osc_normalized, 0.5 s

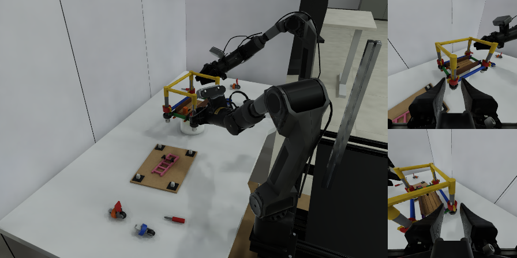R 394 -185 160, 57 75 -34, 80 -61 -1, 34. L 292 61 162, 75 -57 -34, -61 -79 0, 34. Camera -31 842 643, 34 -77 -55, -91 -41 0

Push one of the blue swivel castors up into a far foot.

[-0.057, -0.060, 0.005, -0.292, -0.327, 0.100, 0.31, 0.000, 0.000, 0.000, 0.000, 0.000, 0.000, 0.30]
